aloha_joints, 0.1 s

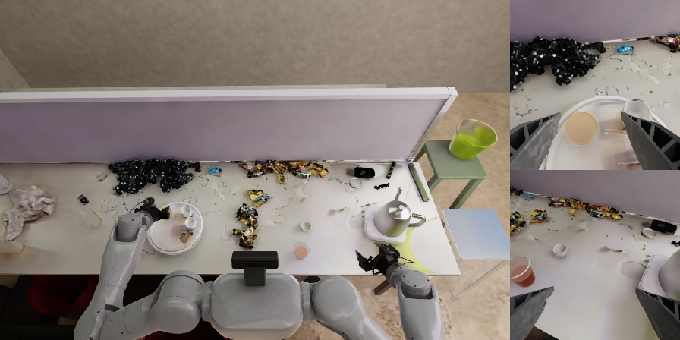R joints 6 50 -32 -119 50 7 34, 249 -417 205, 76 27 -59, 35 -94 2, 82. L joints 117 -31 -112 -106 -56 42 -8, 437 411 184, 72 -11 -68, -15 -99 0, 60. Camera -171 -14 1333, 57 2 -82, 1 -100 -2
[2.041, -0.541, -1.948, -1.850, -0.979, 0.738, -0.138, 0.73, 0.105, 0.878, -0.553, -2.071, 0.873, 0.130, 0.598, 0.99]

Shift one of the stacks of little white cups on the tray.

[2.021, -0.564, -1.892, -1.931, -1.089, 0.764, 0.050, 0.73, 0.105, 0.878, -0.553, -2.071, 0.873, 0.130, 0.598, 0.99]
